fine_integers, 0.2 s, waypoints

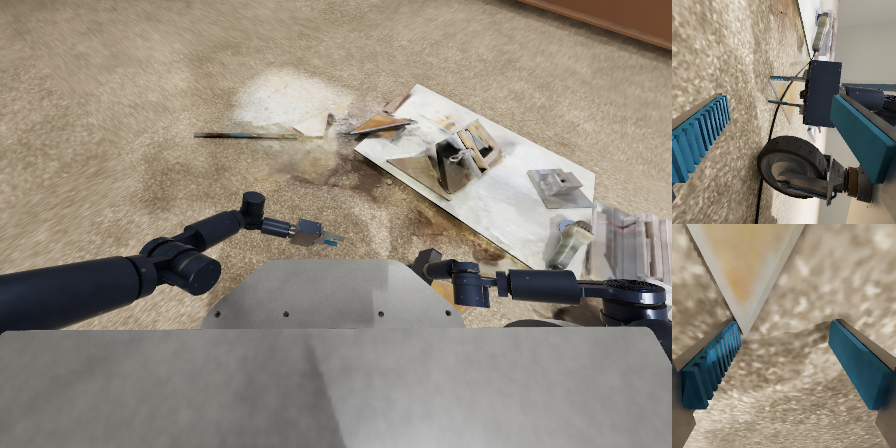R 350 -278 17, 17 25 -95, -86 51 -2, 55. L 441 -13 141, -9 -94 -34, -9 -33 94, 62. Base. Camera 153 -2 879, 44 -1 -90, -1 -100 1
34952,-27848,1674,-14268,24828,1964,5496,44111,-1265,14106,19139,-1480,-214,6235,0,0,0

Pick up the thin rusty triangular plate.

34642,-27646,1670,-14537,24775,2058,5363,44113,-1265,14112,19151,-1477,-217,6145,0,0,-2
